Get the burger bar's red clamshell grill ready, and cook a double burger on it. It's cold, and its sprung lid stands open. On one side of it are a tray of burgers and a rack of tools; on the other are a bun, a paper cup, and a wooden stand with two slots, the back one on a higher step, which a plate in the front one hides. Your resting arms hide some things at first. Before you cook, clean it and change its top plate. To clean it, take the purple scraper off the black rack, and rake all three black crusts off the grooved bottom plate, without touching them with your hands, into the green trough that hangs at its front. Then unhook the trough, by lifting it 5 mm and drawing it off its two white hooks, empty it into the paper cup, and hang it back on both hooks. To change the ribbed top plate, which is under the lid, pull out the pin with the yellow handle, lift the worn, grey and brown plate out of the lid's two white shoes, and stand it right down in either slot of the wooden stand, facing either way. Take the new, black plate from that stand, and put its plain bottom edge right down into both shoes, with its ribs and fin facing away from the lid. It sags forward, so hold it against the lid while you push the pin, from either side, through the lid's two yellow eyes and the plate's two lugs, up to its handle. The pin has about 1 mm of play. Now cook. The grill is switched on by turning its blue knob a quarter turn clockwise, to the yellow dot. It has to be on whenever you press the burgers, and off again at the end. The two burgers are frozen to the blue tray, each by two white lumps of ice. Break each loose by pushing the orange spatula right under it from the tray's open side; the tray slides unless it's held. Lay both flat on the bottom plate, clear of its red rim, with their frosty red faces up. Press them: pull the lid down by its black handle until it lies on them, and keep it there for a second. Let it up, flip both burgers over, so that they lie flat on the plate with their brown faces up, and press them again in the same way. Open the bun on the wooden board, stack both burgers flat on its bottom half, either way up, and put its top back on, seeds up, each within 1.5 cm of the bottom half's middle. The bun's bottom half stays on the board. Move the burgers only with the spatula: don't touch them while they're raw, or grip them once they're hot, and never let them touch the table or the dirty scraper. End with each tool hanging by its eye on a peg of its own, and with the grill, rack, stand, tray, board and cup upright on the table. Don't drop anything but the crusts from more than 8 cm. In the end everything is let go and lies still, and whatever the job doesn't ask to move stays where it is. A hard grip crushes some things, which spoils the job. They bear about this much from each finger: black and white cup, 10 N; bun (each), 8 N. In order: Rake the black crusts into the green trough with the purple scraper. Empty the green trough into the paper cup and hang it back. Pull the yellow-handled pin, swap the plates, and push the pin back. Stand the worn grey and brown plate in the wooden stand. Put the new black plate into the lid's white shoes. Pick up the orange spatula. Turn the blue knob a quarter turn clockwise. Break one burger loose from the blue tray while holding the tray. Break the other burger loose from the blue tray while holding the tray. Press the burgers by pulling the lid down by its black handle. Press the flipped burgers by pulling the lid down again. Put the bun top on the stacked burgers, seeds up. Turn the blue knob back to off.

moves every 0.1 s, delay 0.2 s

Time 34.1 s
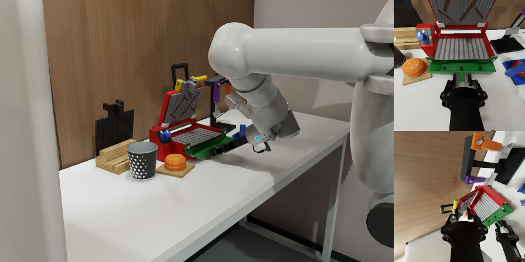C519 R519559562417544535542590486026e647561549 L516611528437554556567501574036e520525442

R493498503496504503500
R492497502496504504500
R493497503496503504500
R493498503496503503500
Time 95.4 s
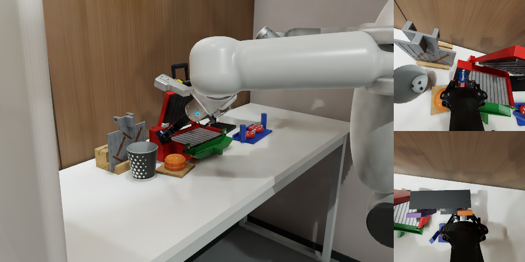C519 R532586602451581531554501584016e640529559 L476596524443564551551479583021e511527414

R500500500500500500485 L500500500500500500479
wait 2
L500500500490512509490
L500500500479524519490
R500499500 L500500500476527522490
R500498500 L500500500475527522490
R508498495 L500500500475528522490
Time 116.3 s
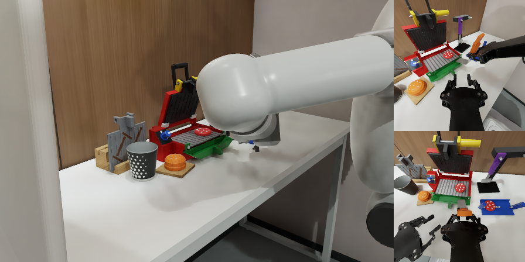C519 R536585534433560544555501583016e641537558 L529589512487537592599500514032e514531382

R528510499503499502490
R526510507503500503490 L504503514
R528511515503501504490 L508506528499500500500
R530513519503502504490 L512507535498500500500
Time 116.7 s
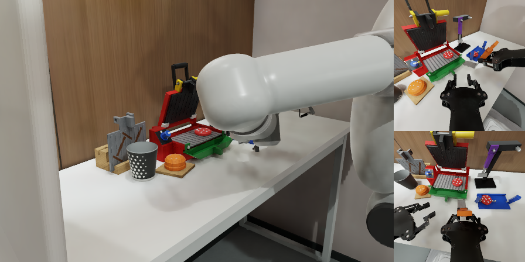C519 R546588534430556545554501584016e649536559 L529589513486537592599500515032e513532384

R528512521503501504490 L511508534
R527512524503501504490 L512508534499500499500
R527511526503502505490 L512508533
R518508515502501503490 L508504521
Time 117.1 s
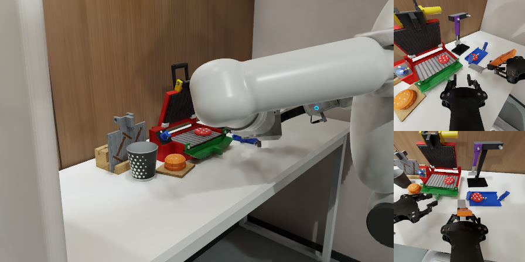C519 R557592542427548548555501583016e663537560 L533592526486539591599500516032e511535398

R518509516502502502490 L508505521498500500500
R521508521503501504490 L508508528
R525511524503502504490 L512506532499500500500
R518508518502502502490 L507506521
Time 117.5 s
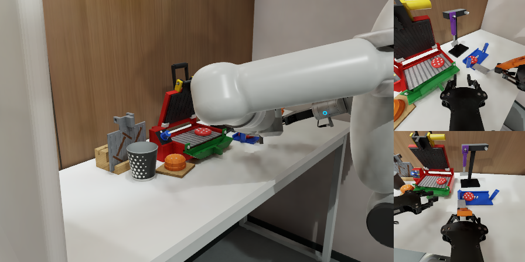C519 R565595549424541551556502583016e674536559 L536595536485541590599500516032e512538409

R508505507 L507504517
R502501502 L505505517499500499500
Re503504498 L506504516
Re504504498 L505503513499500500500
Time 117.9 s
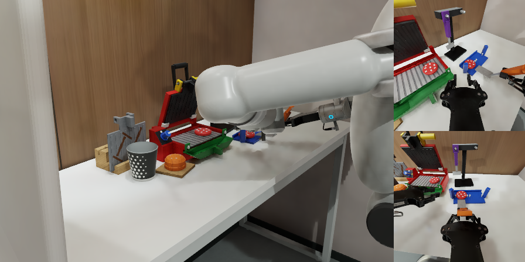C519 R571597555424538553558501582016e681535557 L539596545485542590599501517032e514540419

L505503510
L504502509
L503503507
L503503507499500499500
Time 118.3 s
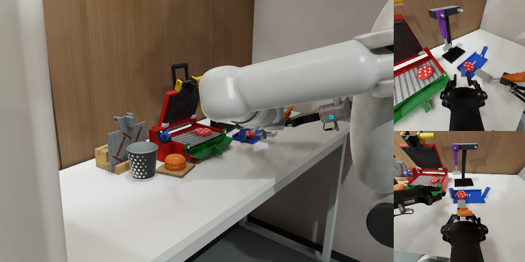C519 R571597555424538553558501582016e682536557 L540597550485542589599501517032e515541424

L504503507
L504501507
L503502504
L502501502
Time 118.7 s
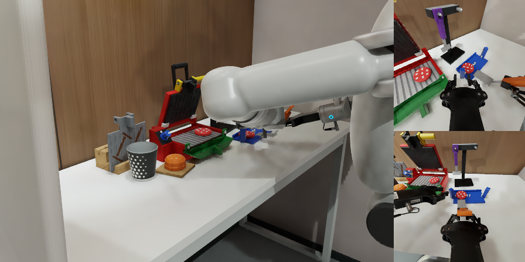C519 R571597555424538553558501582016e682536557 L541598553485543589599501517032e516542426

L502501501
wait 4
L499504507499499500500
L498506513
L499506514
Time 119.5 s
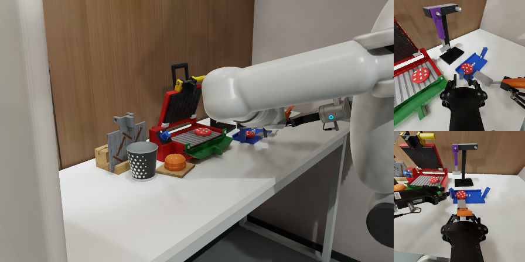C519 R571597555424538553558501582016e682536557 L541599554485544589599500517032e517542428

L499504509
L499504507
L499503507
L499503507
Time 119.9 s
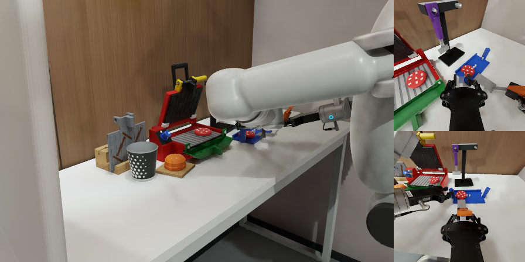C519 R571597555424538553558501582016e682536557 L541601559484544588598501518032e519544432

L499503506
L498503506
L498503507
L499502505
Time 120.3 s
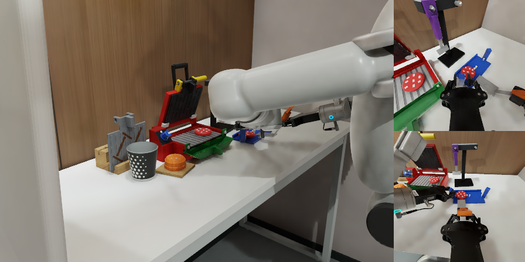C519 R571597555424538553558501582016e682536557 L540602561484544588598501518032e520544434

hold
hold
hold
hold
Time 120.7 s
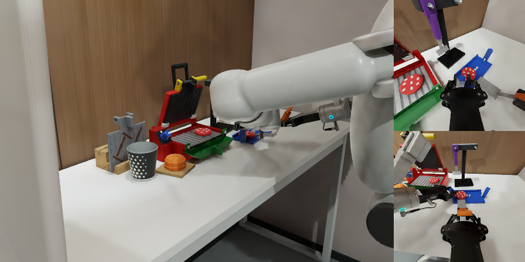C519 R571597555424538553558501582016e682536557 L540603563484544588598501518032e521545435

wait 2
R500506501501499501490 L500500500500499500468
R500512502 L500500500500499500468
R500514501 L500500500500500500480
R497509501 L500500500500500500484
R492504503 L500500500500500500484
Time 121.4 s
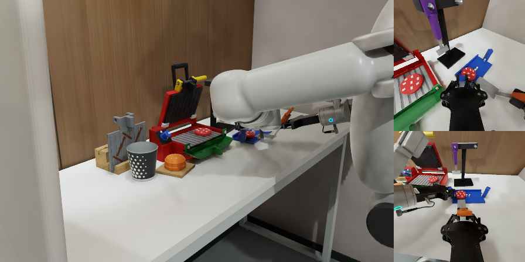C519 R571600556424537553557501582016e681537557 L540603563483544588598501518017e521545435

R489502506 L500500499500500500484
R487499507
R487499508
R487499508
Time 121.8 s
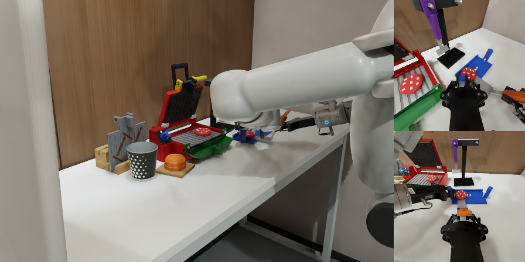C519 R568602558424537553557501582016e679538557 L540603563484544588598500518017e521545435

R487499508
R492499504
R493499504
R492499504
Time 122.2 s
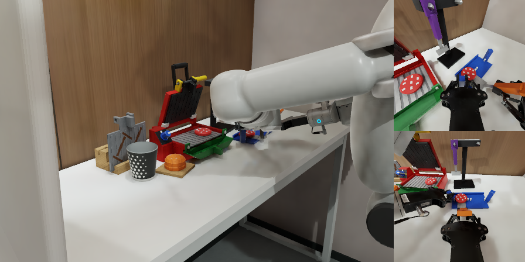C519 R564602561424537553557501582016e676539558 L540603563484544588598500518017e521545435

R492499504
R494499502
R494499502
R494499503
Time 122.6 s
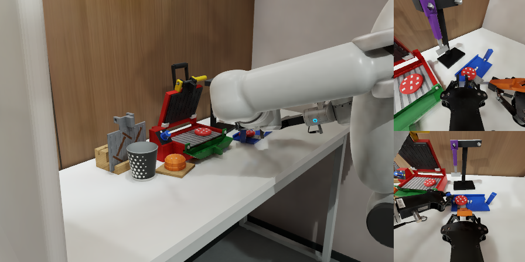C519 R561602563424537553557501582016e674539558 L540603563484544588598500518017e521545435

R493499504
R493499503
R495499501
R498499500
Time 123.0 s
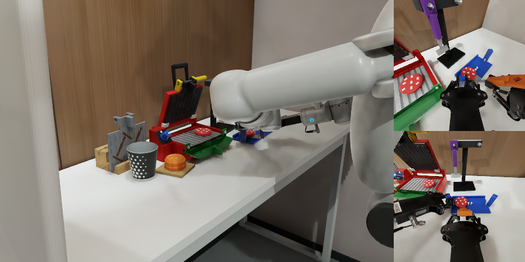C519 R559602564424537553557501582016e673539558 L540603563484544588598500518017e521545435

hold
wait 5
L500500500500500500517
L500500500500500500517
L500500500500500500514
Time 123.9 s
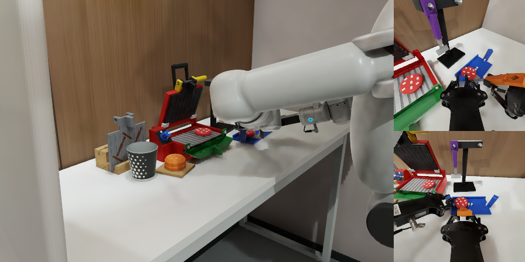C519 R558602564423537553557501582016e673539559 L540603563484544588598500518017e521545435

hold
hold
hold
hold
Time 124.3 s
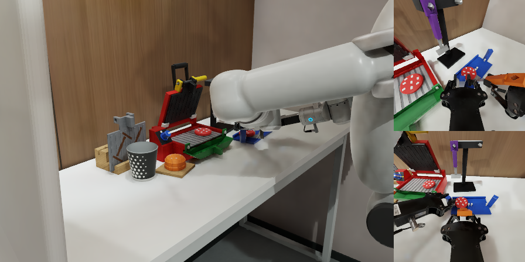C519 R558602564423537553557501582016e673539559 L540603563484544588598500518032e521545434

R503491498502500503490 L502493488
R506482497504500506490 L505487475
R504475502502502504490 L498487469
R500471508500504501490 L492490468
R496472509501503501490 L490494475
R492479504 L488495476501500500500
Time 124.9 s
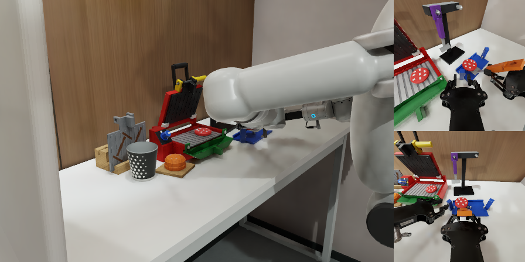C519 R559594564423532555558501581016e675538558 L540599553484544588598500518032e517542427

R489482500 L485495472
R486480498499500500490 L481496469501500501500
R480483490499498499490 L482495470
R474484483500497499490 L481496469501501500500
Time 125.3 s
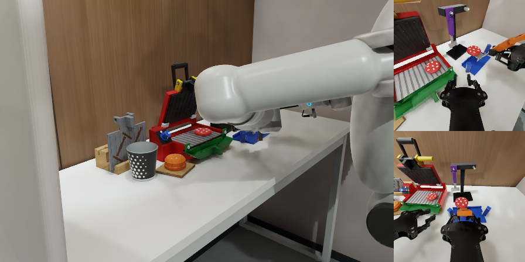C519 R556585566424531557560501580016e673535559 L535597542484543589598500518032e513539415

R473486480500496500490 L481495470
R474488480500496500490e478506501 L480495469
R475490480499497499490e477507500 L482494469501500501500
R476492479499497499490 L481495470
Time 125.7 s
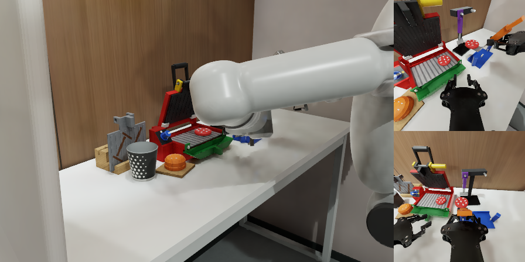C519 R546579559422533553556501583016e665535560 L528595530485542590599500516032e511536401

R475491480 L482496470
R475489480500499500490 L481495469501500500500
R475489479499498500490 L481495470
R475489479 L480496469501500501500
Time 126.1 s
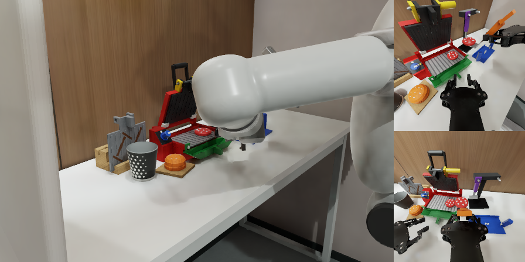C519 R536576551420534550553501585016e654537560 L520593518486541590599500516032e512532387

R475488480 L481495469
R475488479 L481496469
R476493481 L481495470501500500500
R477498482 L481495469
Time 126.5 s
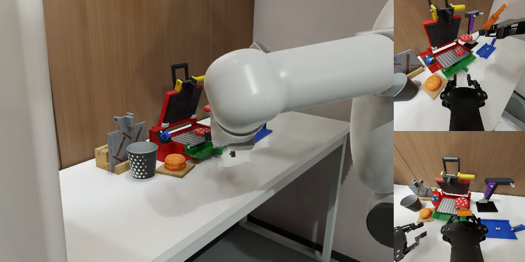C519 R525572542420535548552502585016e641537558 L513591505486540591599500515032e517528373

R478500483500499499490 L479496469501499501500
R478510483 L487497482
R478519484499499499490e478515485 L494500494
R486519489
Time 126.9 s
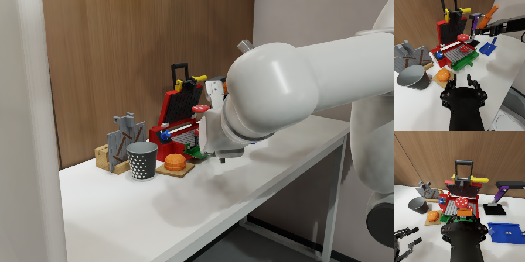C519 R516571534419535548551501586016e630538554 L506589494487538592599500514032e522526363

R490519493
R490519495
R492522494
R493517496500500499490
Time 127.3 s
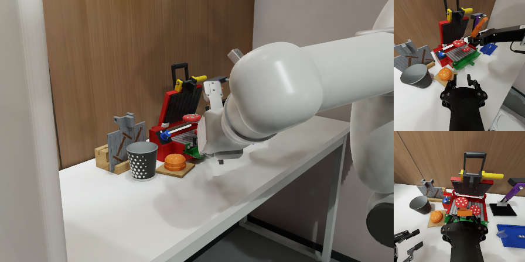C519 R509578530419536547551502586016e624543549 L506589493486538592599500515032e523526362

R495514497
R497510498
R497509499499499497490
R496508500497499495490
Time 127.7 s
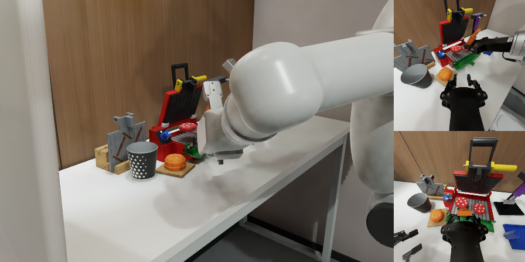C519 R507584528419537546550502586016e622545547 L505589493486538591599501515032e523526362

R495505502497500495490
R495504502498500495490
R496505501498500495490
R496504501498501497490
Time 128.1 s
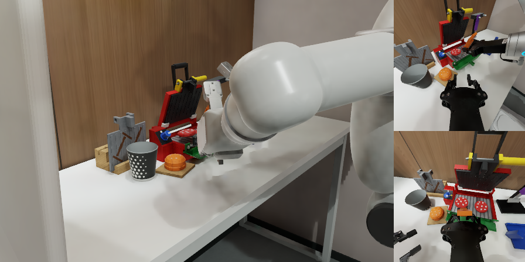C519 R505587528422544544549501587016e620545546 L505589493486538591599501515032e523526362

R498501501
hold
hold
hold
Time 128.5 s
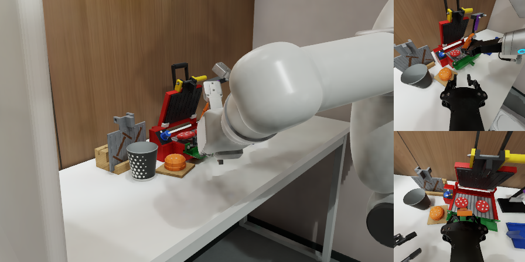C519 R504588528423548543550502587016e619544545 L505589493486538591599501515032e523526362

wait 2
R498499501498500496490 L500500500500500500506
R497498502496500493490 L500500500500500500506
R494492503496500493490
R494493503497500493490
R494493502497500494490
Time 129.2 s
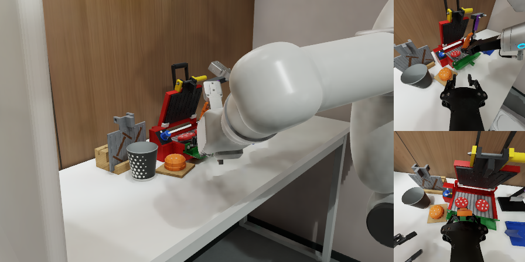C519 R504588529427555541550501587016e618543545 L505589493486538591599501515037e523526362

R494494502496500495490
R495494503496500495490
R495494503497500494490e492484498
R496495501498500496490e493484498
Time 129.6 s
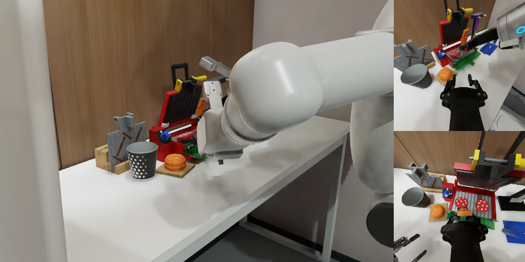C519 R502586530433564538550501587016e615539544 L505589493486538591599501515038e523526362

R498496500499500497490
R504498498498500496490
R506496497498500495490
R510496494498500497490
